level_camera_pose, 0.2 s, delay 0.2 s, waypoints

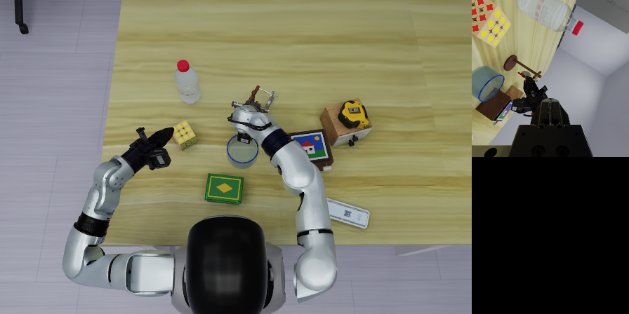R 60 878 457, 15 83 54, 96 0 -27, 20. L -140 784 355, 62 25 74, -25 -84 49, 0. Camera 975, 1 94 35, 100 -2 0
R515720364515583554596500473020 L465696339562525574475416549000

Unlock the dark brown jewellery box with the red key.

R515720364515583554596501472000 L465696339562526574476417550000
